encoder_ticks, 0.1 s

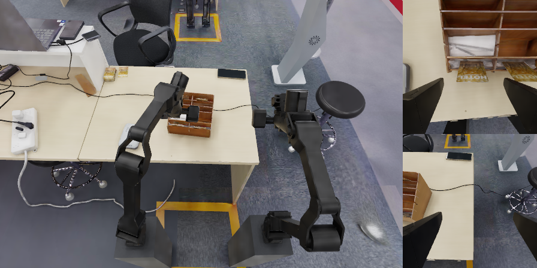R joints 0 70 73 -44 1 1, 354 -251 270, 75 -1 -66, -2 -100 0, 86. L joints -20 115 107 -64 -4 -12, 433 108 147, 31 -3 -95, -13 -99 -1, 75. Camera -149 37 920, 54 -3 -84, -2 -100 3
2050,2849,2879,1547,2056,2055,86,1825,3359,3270,1315,1997,1914,75

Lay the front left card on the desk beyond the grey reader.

2050,2849,2879,1547,2056,2055,86,1833,3462,3425,1146,2024,1917,75
